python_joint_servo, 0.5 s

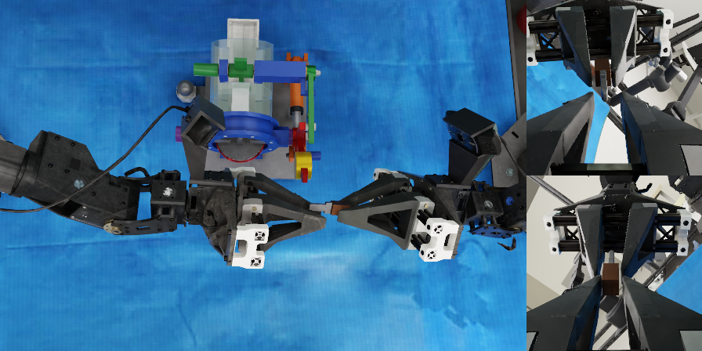R joints 26 -1 66 25 -79 45, -84 -108 238, -2 98 21, 56 19 -81, 10. L joints -14 10 28 -25 -33 -34, -92 -70 244, -2 -99 -12, -59 -9 80, 12. Camera -168 -2 809, 21 -2 -98, 1 -100 2
right.servo_j([0.459, -0.025, 1.156, 0.429, -1.378, 0.785])
right.gripper.move(0.010)
left.servo_j([-0.251, 0.166, 0.487, -0.442, -0.571, -0.599])
left.gripper.move(0.012)

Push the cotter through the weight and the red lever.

right.servo_j([0.467, -0.023, 1.156, 0.429, -1.378, 0.785])
right.gripper.move(0.000)
left.servo_j([-0.263, 0.114, 0.555, -0.458, -0.589, -0.595])
left.gripper.move(0.011)
